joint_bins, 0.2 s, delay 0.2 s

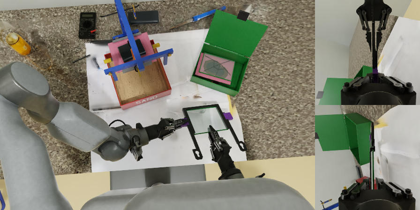R joints 47 -69 -148 129 118 1 -13, 258 -202 100, 91 19 -36, -40 19 -90, 17. L joints 156 71 -56 -113 -8 15 -49, 291 -118 102, 26 -92 -31, -40 19 -90, 11. Camera 129 1 1044, 24 -2 -97, -7 -100 0

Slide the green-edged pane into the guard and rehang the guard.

108 127 132 132 126 123 113 52 128 128 128 128 128 128 128 0
